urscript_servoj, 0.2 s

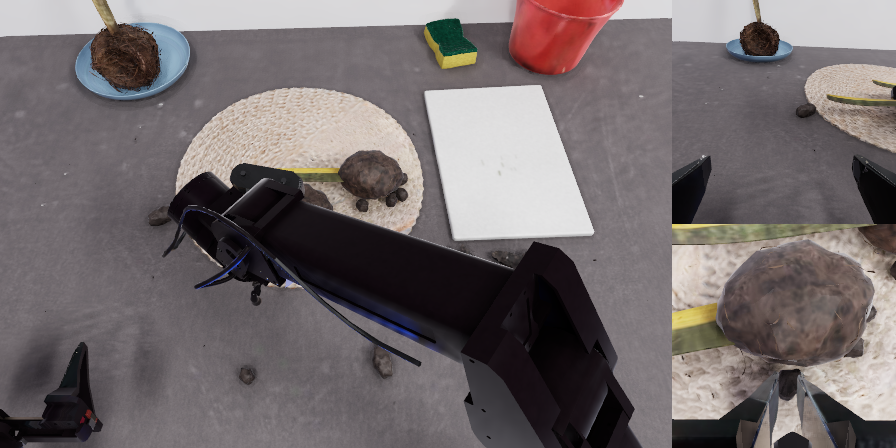R joints 50 139 116 -48 32 57, 410 52 32, 55 -12 -83, -21 -98 0, 12. L joints -1 2 0 -11 2 -3, 235 294 113, 97 -5 -24, -4 -100 6, 92. Camera 75 -4 602, 53 -1 -84, -3 -100 0
servoj([0.8795, 2.4280, 2.0191, -0.8377, 0.5516, 0.9978]) # right
rq_move(222) # right
servoj([-0.0104, 0.0305, 0.0000, -0.1999, 0.0436, -0.0470]) # left
rq_move(1) # left

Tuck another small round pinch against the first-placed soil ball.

servoj([0.8689, 2.4473, 2.0212, -0.8226, 0.5607, 0.9844]) # right
rq_move(235) # right
